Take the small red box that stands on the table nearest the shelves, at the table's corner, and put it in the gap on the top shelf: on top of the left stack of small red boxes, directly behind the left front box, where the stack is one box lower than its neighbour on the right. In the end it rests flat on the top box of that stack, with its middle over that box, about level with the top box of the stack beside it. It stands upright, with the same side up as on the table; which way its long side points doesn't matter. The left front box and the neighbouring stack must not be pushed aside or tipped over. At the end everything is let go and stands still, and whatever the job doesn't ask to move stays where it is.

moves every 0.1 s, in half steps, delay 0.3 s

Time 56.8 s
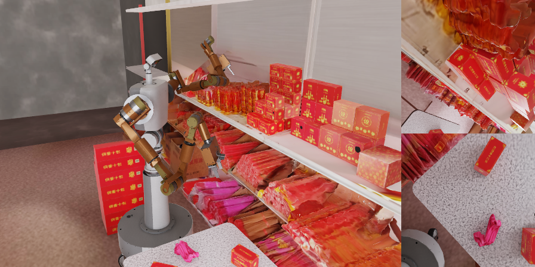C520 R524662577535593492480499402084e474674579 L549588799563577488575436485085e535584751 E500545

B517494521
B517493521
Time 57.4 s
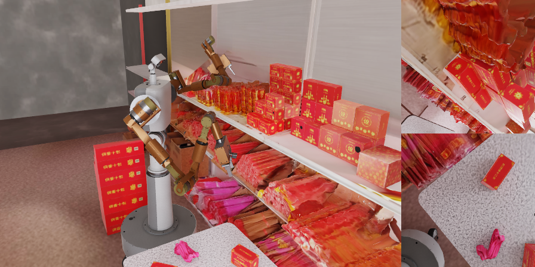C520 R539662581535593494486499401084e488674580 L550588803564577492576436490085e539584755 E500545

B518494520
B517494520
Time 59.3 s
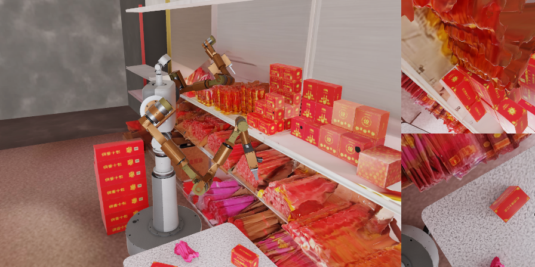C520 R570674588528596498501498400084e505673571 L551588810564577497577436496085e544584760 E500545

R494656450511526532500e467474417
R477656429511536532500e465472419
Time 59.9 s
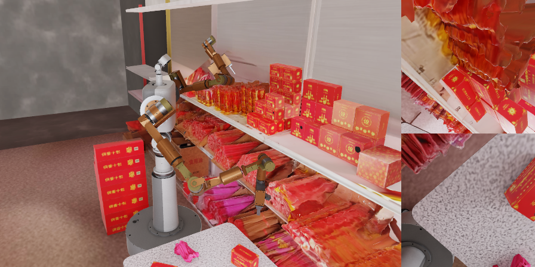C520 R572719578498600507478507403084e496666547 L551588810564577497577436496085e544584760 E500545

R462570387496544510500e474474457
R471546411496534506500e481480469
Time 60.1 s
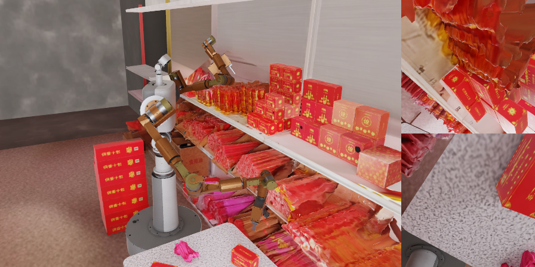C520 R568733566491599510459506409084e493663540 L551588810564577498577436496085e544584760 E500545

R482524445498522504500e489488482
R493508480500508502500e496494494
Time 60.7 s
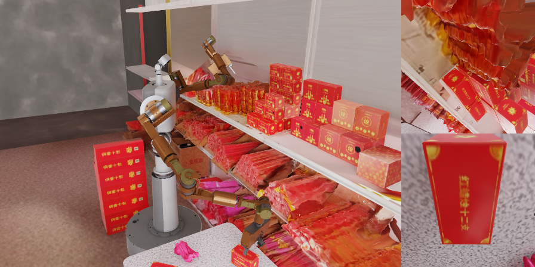C520 R560747543487598512432500427084e487658531 L551588809564577497577436496085e544584760 E500545

R496536508e500514512
R485604521e500542538
R479620525e500548544
R483562515e499524524
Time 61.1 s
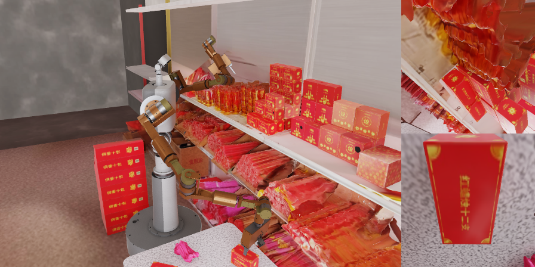C520 R560748543488599512432501427084e487658532 L551588809564577497577436496085e544584760 E500545

R496514506
hold
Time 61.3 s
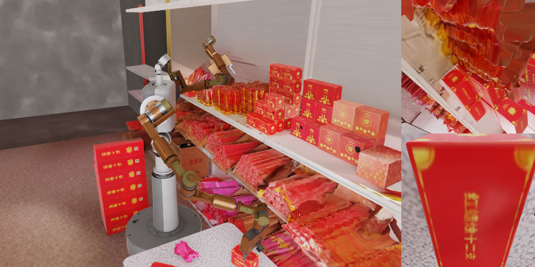C520 R559760546488599512432501427084e487662535 L551588809564577497577436496085e544584760 E500545

hold
hold
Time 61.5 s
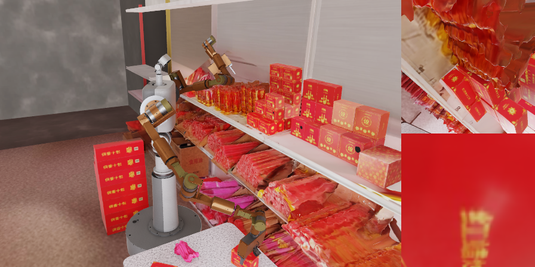C520 R557764548487598512432500427084e487665537 L551588809564577497577436496085e544584760 E500545

hold
R500500500500500500460
R500500500500500500460
R500500500500500500477
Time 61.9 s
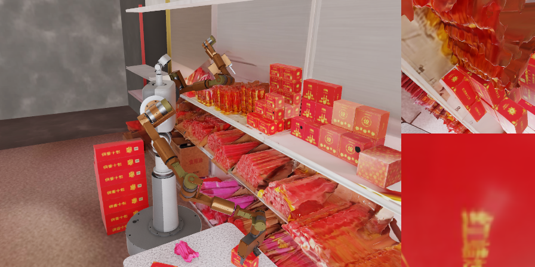C520 R557764548487598512432500427084e487665537 L551588809564577497577436496085e544584760 E500545

R500500500500500500486
R500500500500500500486
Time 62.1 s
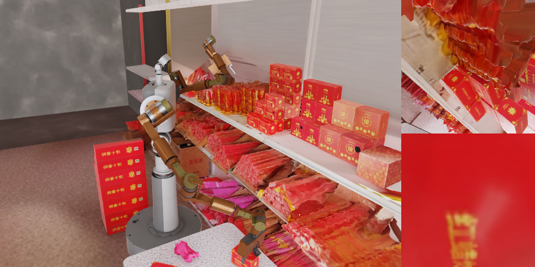C520 R557764547487598512432500427060e487665537 L551588809564577497577436496085e544584760 E500545

R498500500500500500486
R500478500
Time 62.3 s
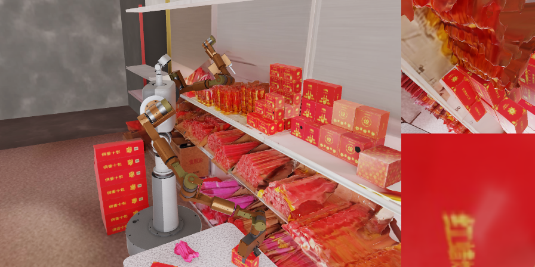C520 R557764547487598512432500427056e487665537 L551588809564577497577436496085e544584760 E500545

R500458500
R500430498
R500410498
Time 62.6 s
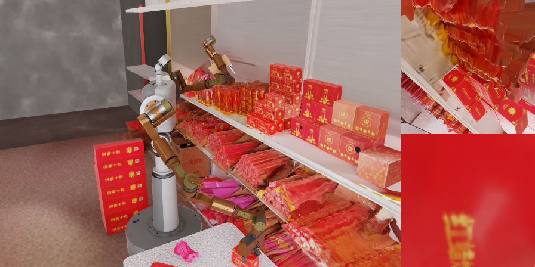C520 R557764548487598512432500427056e487664537 L551588809564577497577436496085e544584760 E500545

R494398496
R488390498500504500490
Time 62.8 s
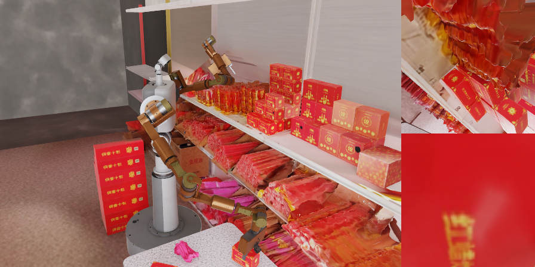C520 R557758548487598512432500427056e486662535 L551588809564577497577436496085e544584760 E500545

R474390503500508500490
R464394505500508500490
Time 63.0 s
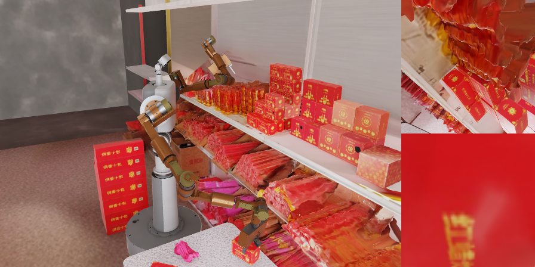C520 R557748548487598512432500427056e485659531 L551588810564577497577436496085e544584760 E500545

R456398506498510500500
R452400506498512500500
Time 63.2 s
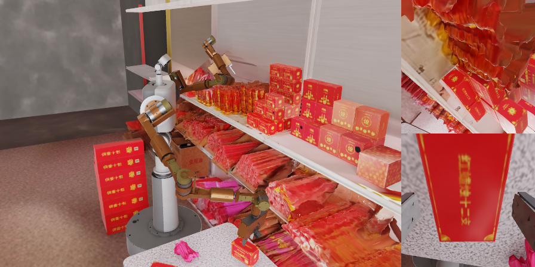C520 R556736548488598513430501428050e482655526 L551588810564577497577436496085e544584760 E500545

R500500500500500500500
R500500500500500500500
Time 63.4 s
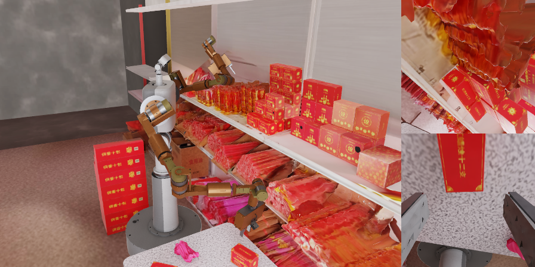C520 R552725549488598513428501431044e479650522 L551588810564577497577436496085e544584760 E500545

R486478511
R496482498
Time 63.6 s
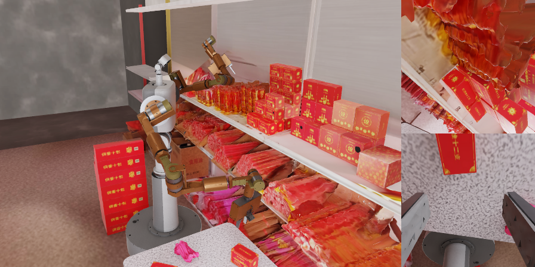C520 R549718549489599513426500433043e476647518 L551588809564577497577436496085e544584760 E500545

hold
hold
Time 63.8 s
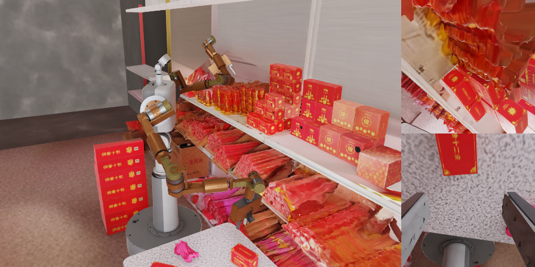C520 R549718550489598513426500433043e476648519 L551588810564577498577436496085e544584760 E500545

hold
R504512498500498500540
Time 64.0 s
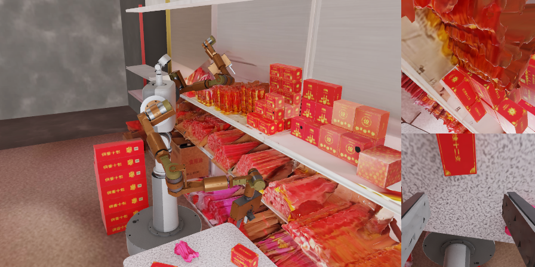C520 R549716550489599513425500433043e476647518 L551588810564577498577436496085e544584760 E500545

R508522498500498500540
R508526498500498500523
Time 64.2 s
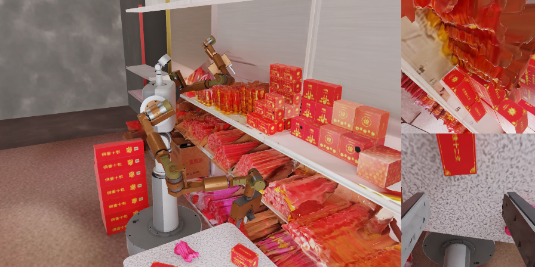C520 R549716550489599513425500433043e476647518 L551588810564577498577436496085e544584760 E500545

R506516498
R506516500
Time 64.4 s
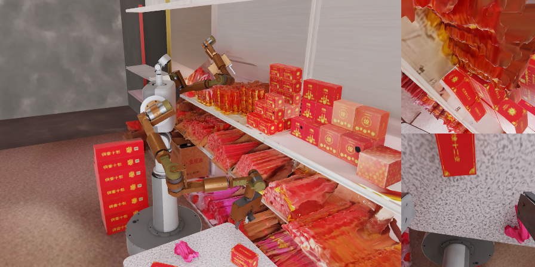C520 R549718549489598513426500433072e476647519 L551588810564577498577436496085e544584760 E500545

R508524498500498500500
R508528498
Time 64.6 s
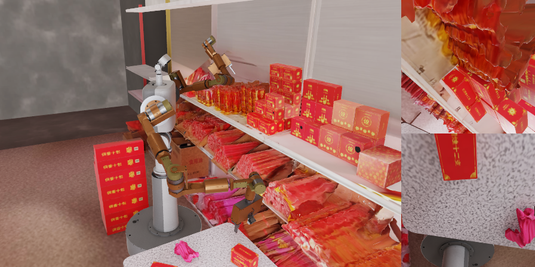C520 R550720549488598513426500432083e477648519 L551588810564577498577436496085e544584760 E500545

R510526498500498500500
R510526498
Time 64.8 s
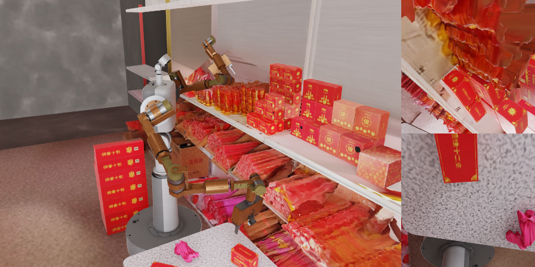C520 R550722549488598513426500432084e477649520 L551588810564577498577436496085e544584760 E500545

R508524500500496500500
R508524500
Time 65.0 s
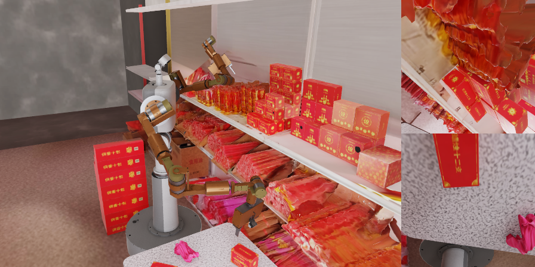C520 R551725549488598513427500432084e478650521 L551588810564577498577436496085e544584760 E500545

R510526498
R510526498500498500500
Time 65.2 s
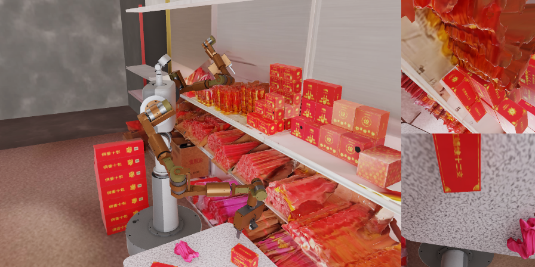C520 R552728548488598513428500431084e479651522 L551588810564577498577436496085e544584760 E500545

R510524500
R508522498500498500500
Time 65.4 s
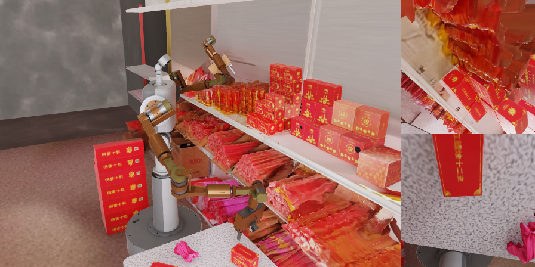C520 R553730548488598513428500430084e480652523 L551588810564577498577436496085e544584760 E500545

R508520498
R506518500500498500500
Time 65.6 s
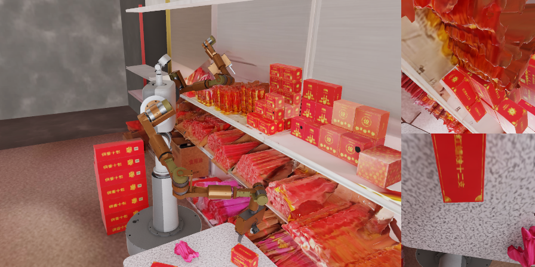C520 R554733548488598512429500430084e481653524 L551588810564577498577436496085e544584760 E500545

R506516500
R506512498
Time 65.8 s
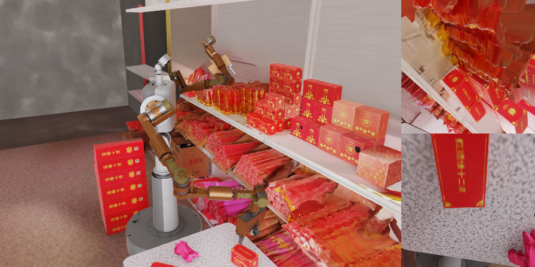C520 R555735548488598512429500429084e481654525 L551588810564577498577436496085e544584760 E500545

R504512500500498500500
R504512500
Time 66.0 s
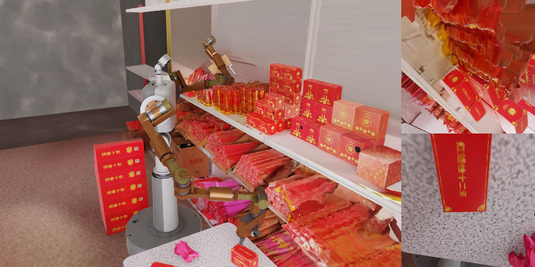C520 R556737548488598512430500429084e482655526 L551588810564577498577436496085e544584760 E500545

R504510500
R504510498
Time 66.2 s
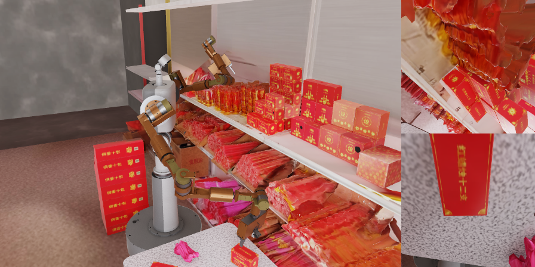C520 R556739547488598512430500428084e483655527 L551588810564577498577436496085e544584760 E500545

R504510500
R504508500500498500500
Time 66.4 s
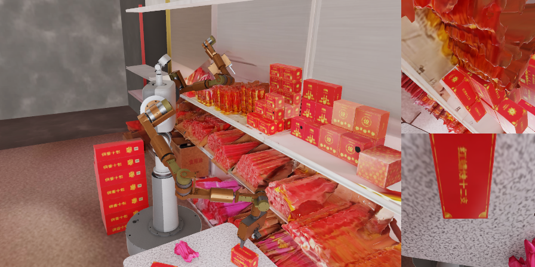C520 R557740547488598512431500428084e483656527 L551588810564577498577436496085e544584760 E500545

R504506500
R502506500
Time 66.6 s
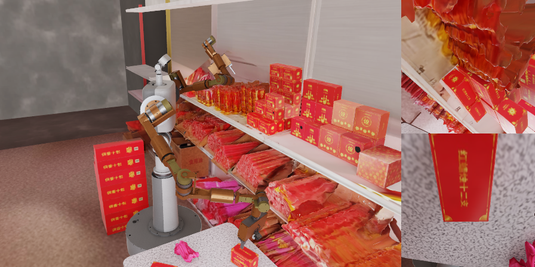C520 R557741547488598512431500428084e483656528 L551588810564577498577436496085e544584760 E500545

R502506500
R502506500
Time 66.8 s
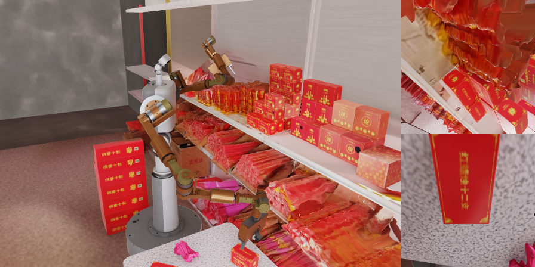C520 R557742547488598512431500428084e484657528 L551588810564577498577436496085e544584760 E500545

R502506500
R502504500
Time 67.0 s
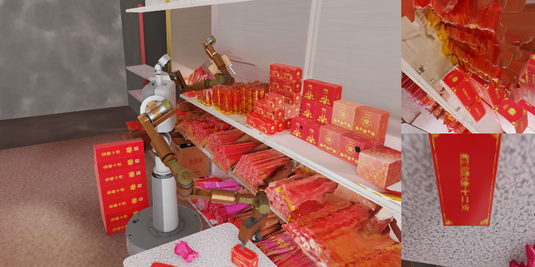C520 R557742547487598512431500427084e484657528 L551588810564577498577436496085e544584760 E500545

R502504500
R502504500
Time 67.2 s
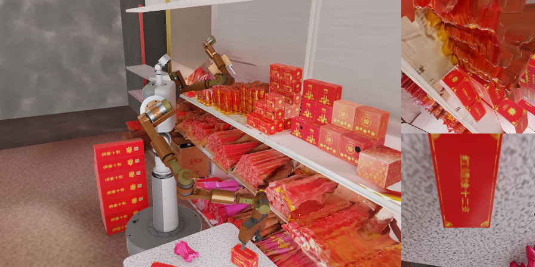C520 R558743547487598512431500427084e484657529 L551588810564577498577436496085e544584760 E500545

R502504500500498500500
R502504500
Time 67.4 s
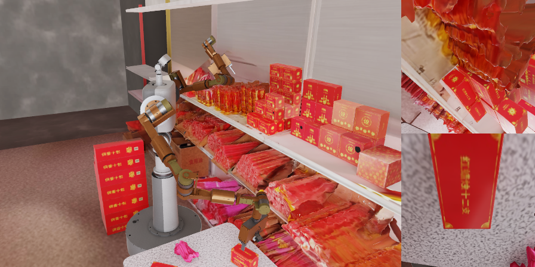C520 R558743547487598512431500427084e485657529 L551588810564577498577436496085e544584760 E500545

R502504500
R502506498
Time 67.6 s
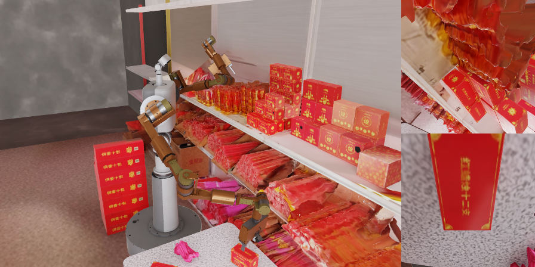C520 R558744547487598512431500427084e485657529 L551588810564577498577436496085e544584760 E500545

R502504500
R500504500
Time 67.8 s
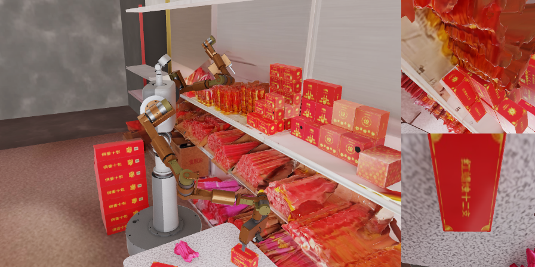C520 R558744547487598512432500427084e485657529 L551588810564577498577436496085e544584760 E500545

hold
hold
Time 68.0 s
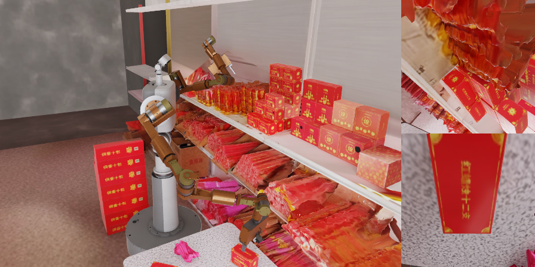C520 R558745547487598512432500427084e485658530 L551588810564577498577436496085e544584760 E500545

hold
hold
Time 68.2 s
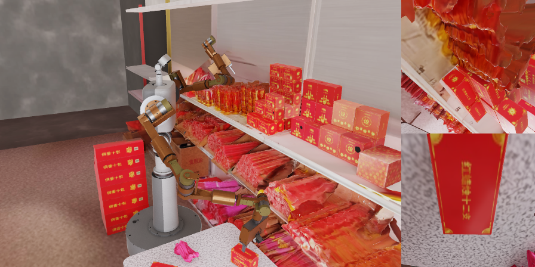C520 R558745547487598512432500427084e485658530 L551588810564577498577436496085e544584760 E500545

R498546506e503518516
R489630518e504550548
R477646525e500556556
R481576517e497530528
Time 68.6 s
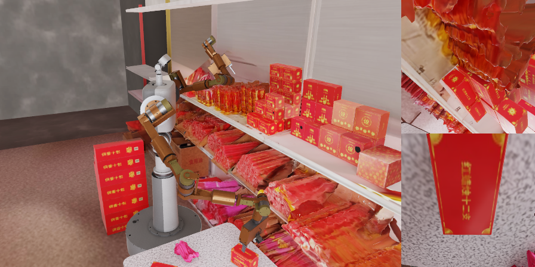C520 R559747547488599512432500427084e486659531 L551588810564577498577436496085e544584760 E500545

R496516506
hold
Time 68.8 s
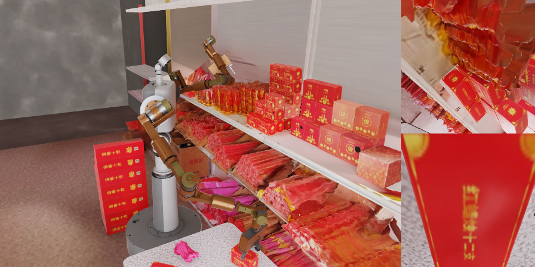C520 R557761549488599512432500427084e486663535 L551588810564577498577436496085e544584760 E500545

hold
hold
